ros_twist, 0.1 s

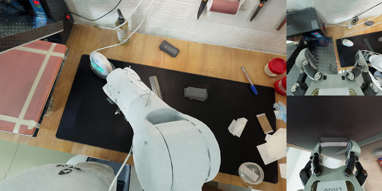R 353 -117 18, -13 -23 -97, 87 -50 0, 79. L 559 236 388, 54 -8 -84, -14 -99 0, 126. Camera 202 -162 774, 30 6 -95, 21 -98 0

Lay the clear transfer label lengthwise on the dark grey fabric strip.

right_twist: {linear: {x: 0.005, y: 0.001, z: -0.017}, angular: {x: 0.00, y: 0.00, z: 0.00}}
right_gripper: {position: 0.077}
left_twist: {linear: {x: 0.000, y: 0.000, z: 0.000}, angular: {x: 0.00, y: 0.00, z: 0.00}}
left_gripper: {position: 0.126}
